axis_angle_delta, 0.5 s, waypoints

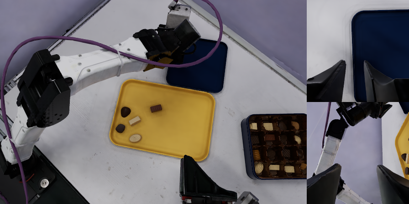R 310 -41 200, 77 64 -5, -4 -3 -100, 56. L 556 216 59, 59 33 -73, 51 -86 2, 28. Camera 247 -6 762, 19 20 -96, 68 -73 -2

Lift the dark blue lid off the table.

right position: -0.2 0.1 0.8; rotation: 0.33 -0.94 -0.05 1.3; gripper: 5.6
left position: -0.5 0.2 -0.8; rotation: 0.94 0.28 0.18 2.1; gripper: 2.8
